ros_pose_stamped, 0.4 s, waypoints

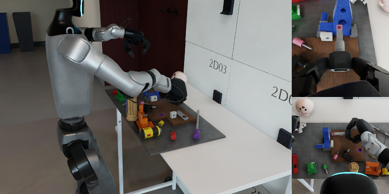R 381 2 70, -1 74 -68, 100 3 3, 34, tips -16 64 128, -17 107 125, -50 44 58. L 321 213 199, 16 -5 -99, 95 -25 17, 37, tips 11 60 124, 12 105 131, 46 41 54. Camera -90 -920 514, 34 85 -40, 93 -37 1
right_pose: {position: {x: 0.3812, y: 0.0024, z: 0.0705}, orientation: {x: -0.632, y: -0.662, z: -0.289, w: 0.281}}
right_gripper: {position: 0.0344}
right_thumb: {thumb_x: -0.0158, thumb_y: 0.0640, thumb_z: 0.1276}
right_index: {index_x: -0.0169, index_y: 0.1074, index_z: 0.1254}
right_middle: {middle_x: -0.0502, middle_y: 0.0439, middle_z: 0.0585}
left_pose: {position: {x: 0.3213, y: 0.2125, z: 0.1989}, orientation: {x: 0.789, y: 0.608, z: 0.049, w: 0.068}}
left_gripper: {position: 0.0367}
left_thumb: {thumb_x: 0.0107, thumb_y: 0.0601, thumb_z: 0.1244}
left_index: {index_x: 0.0121, index_y: 0.1050, index_z: 0.1306}
left_middle: {middle_x: 0.0460, middle_y: 0.0405, middle_z: 0.0541}

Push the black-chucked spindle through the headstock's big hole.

right_pose: {position: {x: 0.3724, y: 0.0000, z: 0.0867}, orientation: {x: -0.536, y: -0.641, z: -0.429, w: 0.345}}
right_gripper: {position: 0.0000}
right_middle: {middle_x: -0.0502, middle_y: 0.0439, middle_z: 0.0584}
left_pose: {position: {x: 0.3215, y: 0.2125, z: 0.1988}, orientation: {x: 0.789, y: 0.608, z: 0.049, w: 0.068}}
left_gripper: {position: 0.0420}
left_thumb: {thumb_x: 0.0106, thumb_y: 0.0606, thumb_z: 0.1243}
left_index: {index_x: 0.0121, index_y: 0.1047, index_z: 0.1305}
